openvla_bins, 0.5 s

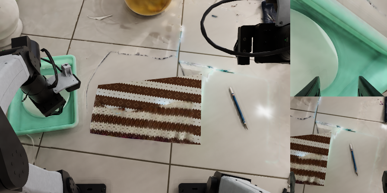R 236 -97 473, -2 -10 100, 100 -2 2, 98. L -273 29 703, 0 41 91, 68 67 -30, 42. Camera 718, 1 -39 -92

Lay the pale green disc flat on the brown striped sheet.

128 128 128 128 128 128 255 128 131 137 128 128 128 109
